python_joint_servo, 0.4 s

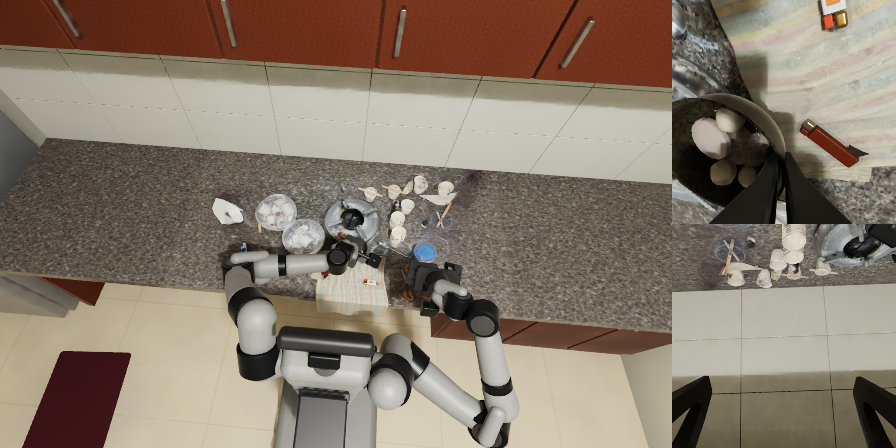R joints 51 71 127 -141 7 -66 -68, 278 -257 406, 79 1 -61, 2 100 4, 89. L joints -48 24 -73 -115 -40 59 -71, 415 -46 133, 24 -8 -97, -91 34 -25, 5. Camera -149 -26 1298, 51 3 -86, 8 -100 1
right.servo_j([0.893, 1.243, 2.208, -2.461, 0.116, -1.161, -1.189])
right.gripper.move(0.089)
left.servo_j([-0.832, 0.427, -1.278, -2.013, -0.690, 1.036, -1.245])
left.gripper.move(0.005)

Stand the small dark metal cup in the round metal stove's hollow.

left.servo_j([-0.835, 0.360, -1.151, -1.814, -0.663, 0.898, -1.274])
left.gripper.move(0.000)
